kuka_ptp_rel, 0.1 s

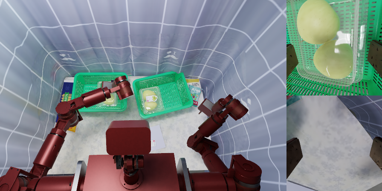R joints 153 -96 -61 -109 -37 138 -5, 334 -416 122, -1 -1 -100, -69 -72 1, 74. L joints -11 104 1 -51 -63 96 -65, 508 145 107, 17 31 -94, 1 -95 -31, 74. Camera 70 -26 1187, 35 -2 -94, -2 -100 2

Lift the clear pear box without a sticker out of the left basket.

L: PTP_REL {A1 0.36, A2 -0.03, A3 0.31, A4 0.39, A5 0.16, A6 -0.53, A7 0.19}
